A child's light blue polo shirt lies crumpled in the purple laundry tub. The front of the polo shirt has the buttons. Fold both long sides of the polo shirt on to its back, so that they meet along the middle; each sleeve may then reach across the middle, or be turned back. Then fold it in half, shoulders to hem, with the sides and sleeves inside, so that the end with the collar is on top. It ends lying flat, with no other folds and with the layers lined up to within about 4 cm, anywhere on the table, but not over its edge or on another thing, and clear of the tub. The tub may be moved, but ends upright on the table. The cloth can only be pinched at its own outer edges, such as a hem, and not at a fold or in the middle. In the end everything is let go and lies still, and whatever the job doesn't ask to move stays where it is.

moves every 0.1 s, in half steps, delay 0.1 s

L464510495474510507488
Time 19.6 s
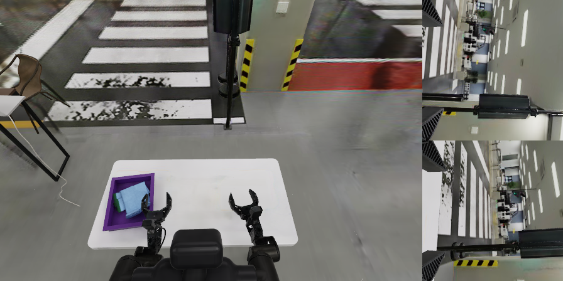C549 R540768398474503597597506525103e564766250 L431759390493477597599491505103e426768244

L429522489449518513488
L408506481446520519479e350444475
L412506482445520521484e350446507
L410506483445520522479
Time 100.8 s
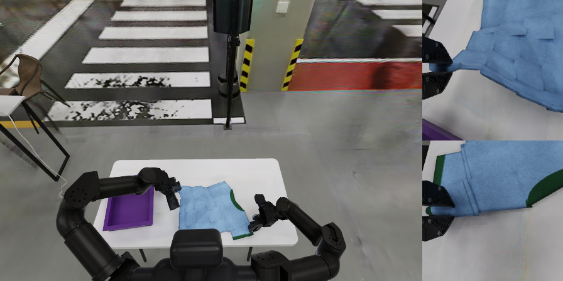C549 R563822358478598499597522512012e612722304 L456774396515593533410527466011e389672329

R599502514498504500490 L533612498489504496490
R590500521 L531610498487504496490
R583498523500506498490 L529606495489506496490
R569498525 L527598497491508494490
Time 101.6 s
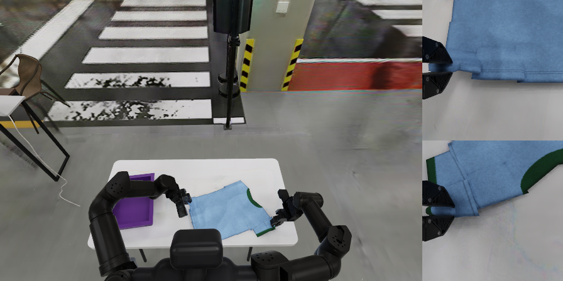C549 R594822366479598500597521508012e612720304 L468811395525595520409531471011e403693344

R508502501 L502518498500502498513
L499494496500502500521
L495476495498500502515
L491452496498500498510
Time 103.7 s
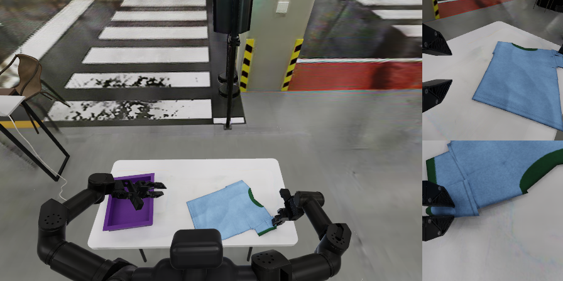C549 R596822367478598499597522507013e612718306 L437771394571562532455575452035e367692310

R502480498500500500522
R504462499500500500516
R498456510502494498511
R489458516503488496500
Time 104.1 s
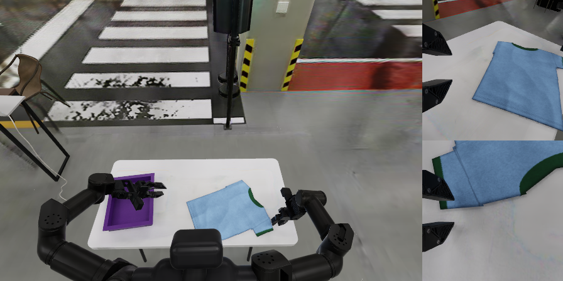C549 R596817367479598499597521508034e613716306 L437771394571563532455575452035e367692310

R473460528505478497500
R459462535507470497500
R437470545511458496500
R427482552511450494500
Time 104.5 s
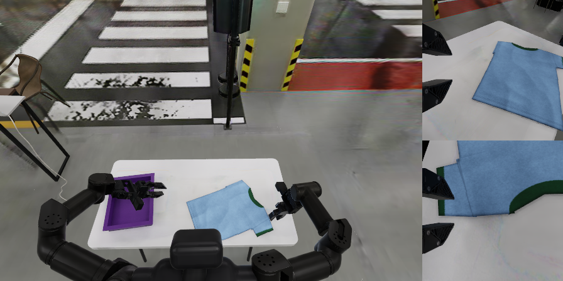C549 R590810373483598500594517529035e611715310 L437771394571563532455575452035e367692310

R410494559511442494500e469496557
R403500564511436494500e464494563
R403502564514434492500
R401506563514434492500
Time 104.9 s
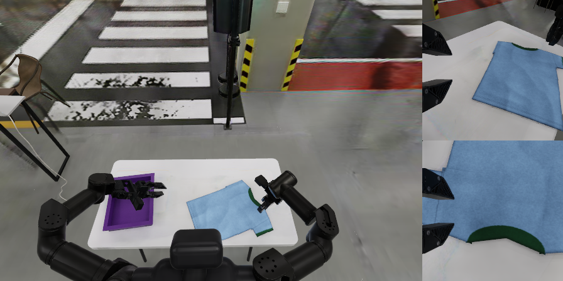C549 R574809385486599501577510563035e605715320 L437771394571563532455575452035e367692310

R401508561512434490500
R403506562512434490500
R405508562512436492500
R411512563512440492500
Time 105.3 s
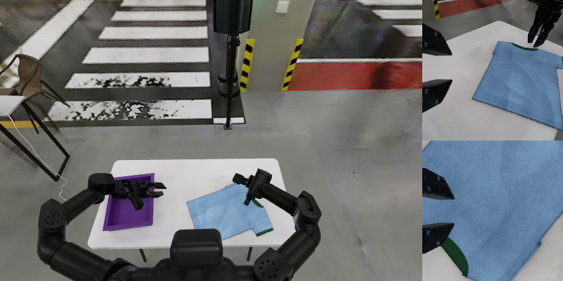C549 R554810399491599506539499592035e595714332 L437771394571563532455575452035e367692310

R409518563512442492500
R409520563512444492500
R411524563512446492500
R411526563512448492500
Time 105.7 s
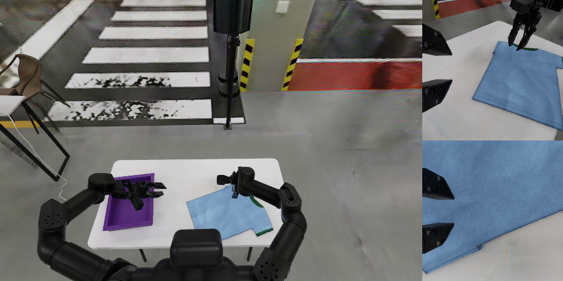C549 R535814412492599511497489599035e581715342 L437771394571563532455575452035e367692310

R413532563510452492500
R413534563510452492500
R451524534505474495500
R488510508
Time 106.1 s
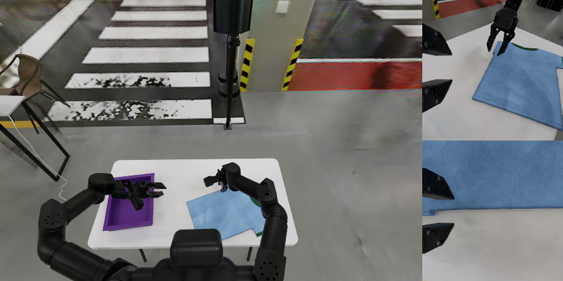C549 R517819425492598516463482591035e563718348 L437771394571563532455575452035e367692310

R504502501
hold
R496502497
R496502497
R496502497
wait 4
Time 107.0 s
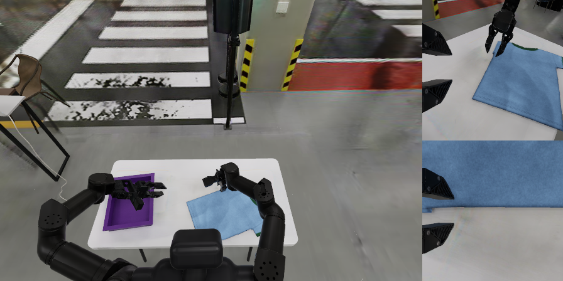C549 R517820425493598516462483591035e561719349 L437771394571563532455575452035e367692310

R502506500
R506510499
R508510501
R510510502
R511512504
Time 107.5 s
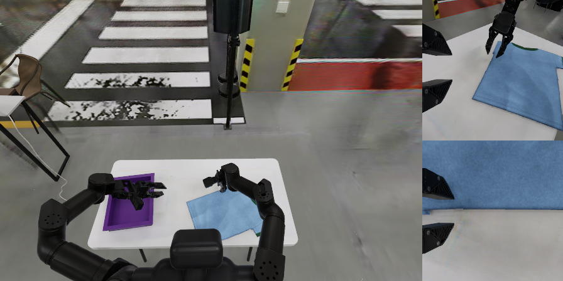C549 R517821425493599515462483591035e561720348 L437771394571563532455575452035e367692310

R510510502
R506508501
R502508502
R504512503
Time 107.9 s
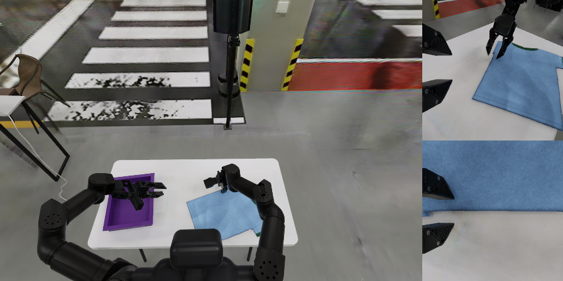C549 R518823425493599516462483591035e561721348 L437771394571563532455575452035e367692310

R502512502
R502512502
R502512500
R500500500
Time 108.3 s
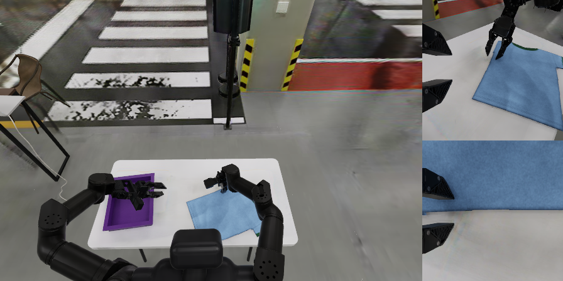C549 R518825426493598516462482591035e559722348 L437771394571563532455575452035e367692310

R500500500
hold
hold
R502502500500500500465
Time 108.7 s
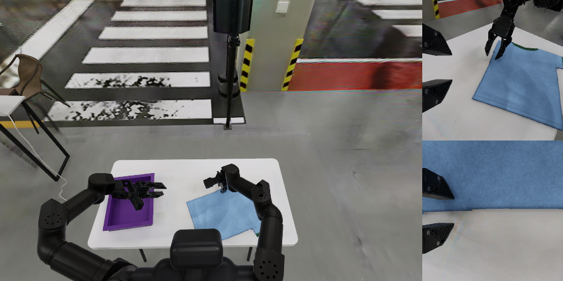C549 R518824426493598516462482591035e559722348 L437771394571563532455575452035e367692310

R502502500500500500465
R502502500500500500475
R500500500502500500489
R500498500502500500489
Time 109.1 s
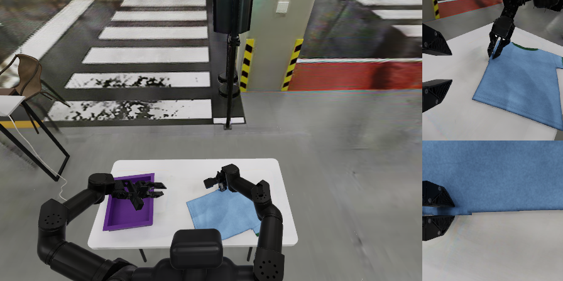C549 R518825426493598516462482591012e559722348 L437771394571563532455575452035e367692310

R502498500500500500489
R502490502
R500482502
R500486502
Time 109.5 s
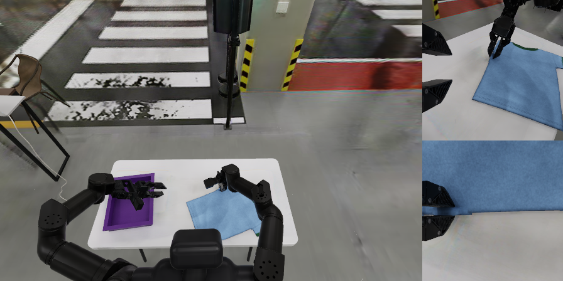C549 R518824426493598516462483591012e559722348 L437771394571563532455575452035e367692310

R502494502
hold
hold
R510464481509500504490
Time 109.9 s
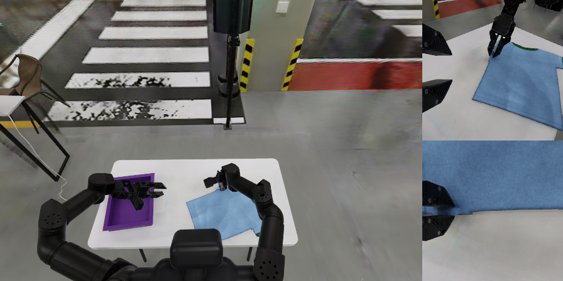C549 R518823426493598516462482591012e561720348 L437771394571563532455575452035e367692310

R510460477511500504490
R512436468517500507490
R511424451526498513490
R521414443530498514490
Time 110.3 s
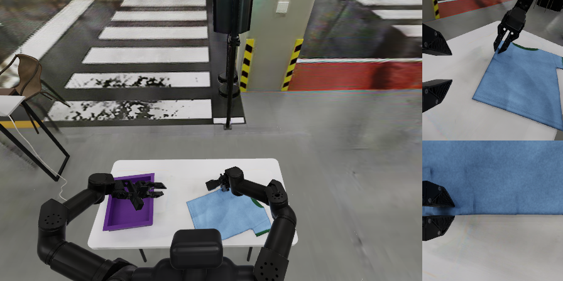C549 R521813421489596527464471589012e576715344 L437771394571563532455575452035e367692310

R518434436532498514490
R513448437534498516490
R518474434532498516490
R518492436532498514490e565524420
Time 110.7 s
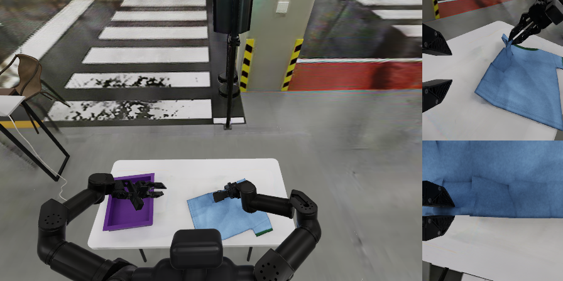C549 R526800410480584550468446578012e597711330 L437771394571563532455575452035e367692310

R517520438524500511490e547532433
R515536442519500510490
R515544452511500506490
R514550456
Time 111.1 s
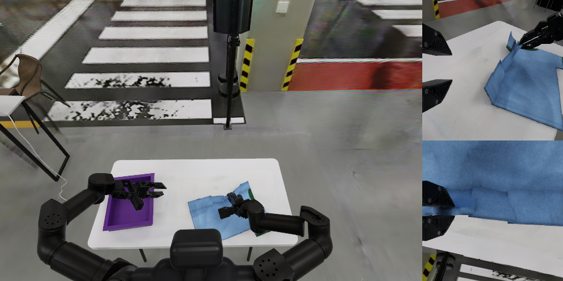C549 R529803400473572565472430566012e606716318 L437771394571563532455575452035e367692310

R510540469502500502490
R508532477
R510528481
R506520487
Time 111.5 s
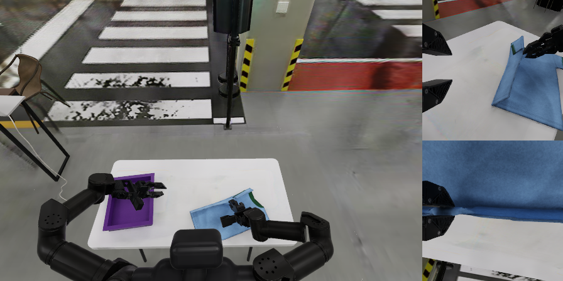C549 R531811395472571565473429565012e607719315 L437771394571563532455575452035e367692310

R504516491
R504514491
R501512492
R501512492
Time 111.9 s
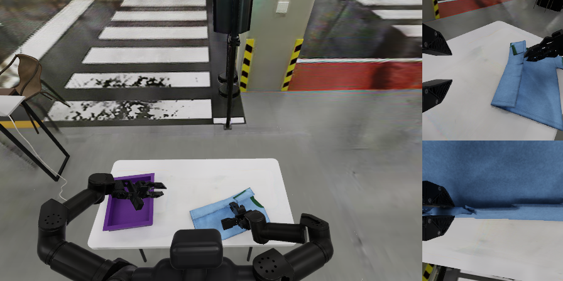C549 R532814393473571565473429565012e607720315 L437771394571563532455575452035e367692310

R499512492
R499508492
R499502496
hold
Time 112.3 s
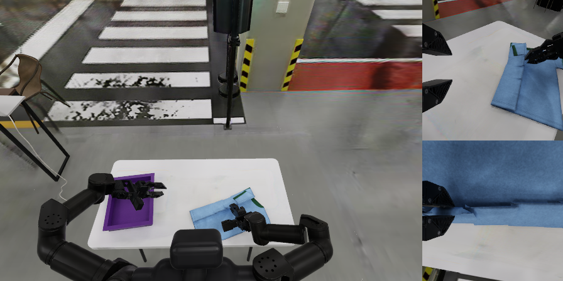C549 R533816391473571565473429565012e607721314 L437771394571563532455575452035e367692310

hold
hold
hold
hold
hold
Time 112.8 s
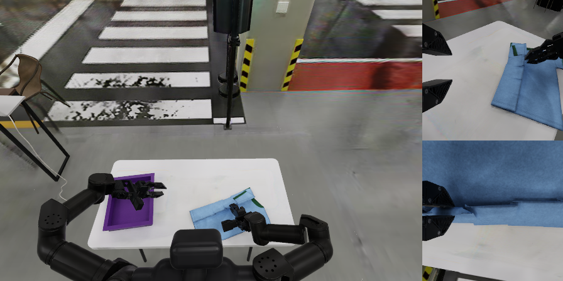C549 R533816391472571565473429565012e607721314 L437771394571563532455575452035e367692310

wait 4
R500500500500500500514
R500500500500500500508
R503486492500500500522
R506472487500500500517
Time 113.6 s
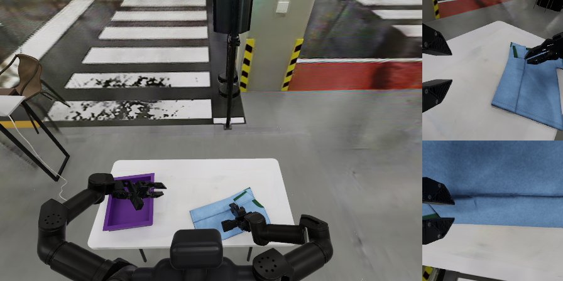C549 R533815391472570565473429565021e607720314 L437771394571563532455575452035e367692310

R508468481494500497513
R508470479491500496505
R509470473485500493500
R512474466477500490500
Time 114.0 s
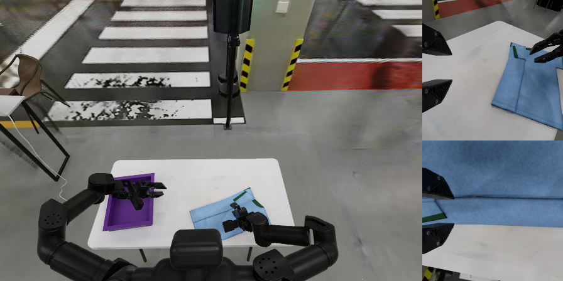C549 R535810386475575561472434569035e610717311 L437771394571563532455575452035e367692310

R512480459472500489500
R516486456466500488500
R517500454456500484500
R517510452451500479500
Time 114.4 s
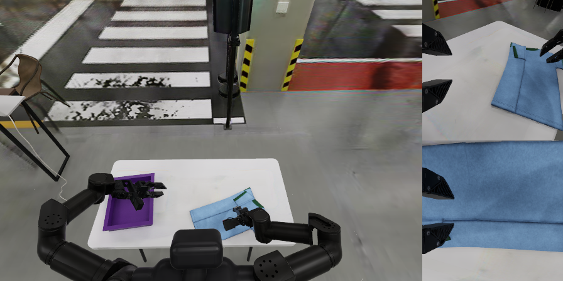C549 R539809375483590540466457584036e611712312 L437771394571563532455575452035e367692310

R514518456451500479500
R517524452449500478500
R518540446447500478500e458520553
R519554442447500478500e452532552
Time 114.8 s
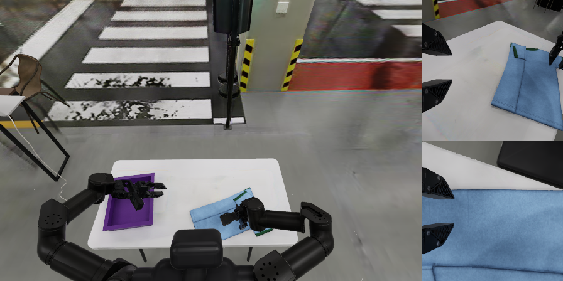C549 R543814363498600502463498593036e605711321 L437771394571563532455575452035e367692310

R510538465470502488500
R503512494494500497500
hold
hold
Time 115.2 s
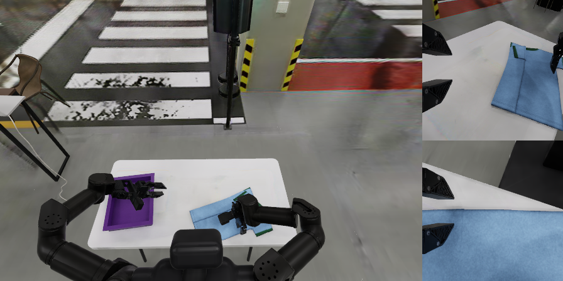C549 R545820357506599484464517592036e600715327 L437771394571563532455575452035e367692310

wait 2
R500504500500502500500
R502510498
R502510498498504500500
R503510496
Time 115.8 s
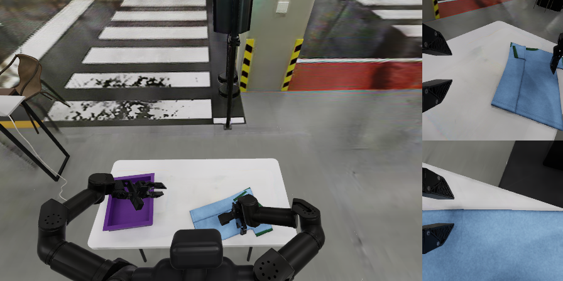C549 R545821357506598484465517592036e600715327 L437771394571563532455575452035e367692310

R500512498
R500510498
R500508500
R498510500
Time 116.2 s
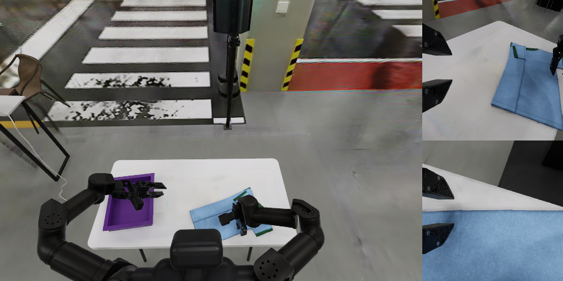C549 R545823356505598483466518592036e600716327 L437771394571563532455575452035e367692310

R498512500
R498512500
R500512500
R500512500
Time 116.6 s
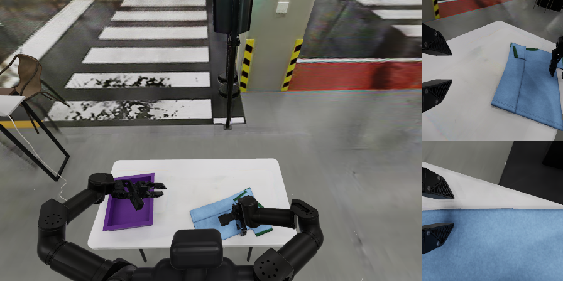C549 R545825356505598483465518592036e599717327 L437771394571563532455575452035e367692310

R500500500
R500500500
hold
hold
